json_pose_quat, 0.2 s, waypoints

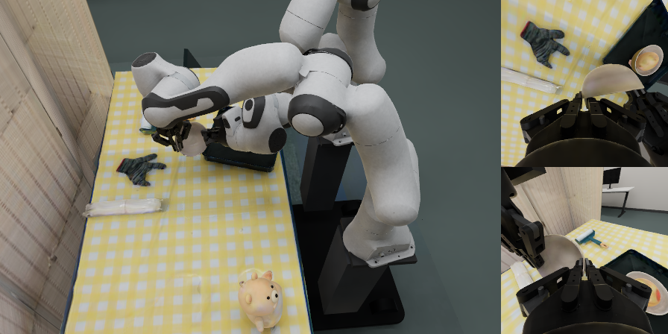R 490 -96 194, 63 -60 -49, -73 -67 -11, 5. L 585 -40 200, -12 5 -99, -93 -36 9, 7. Camera 417 801 1142, -5 -61 -79, -100 8 0
{"right": {"position": [0.490, -0.096, 0.194], "rotation": [0.157, 0.779, -0.373, 0.479], "gripper": 0.005}, "left": {"position": [0.585, -0.040, 0.200], "rotation": [0.014, 0.823, -0.565, -0.063], "gripper": 0.007}}

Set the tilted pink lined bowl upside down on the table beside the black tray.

{"right": {"position": [0.490, -0.096, 0.196], "rotation": [0.158, 0.779, -0.373, 0.479], "gripper": 0.030}, "left": {"position": [0.584, -0.040, 0.199], "rotation": [0.014, 0.825, -0.562, -0.064], "gripper": 0.000}}
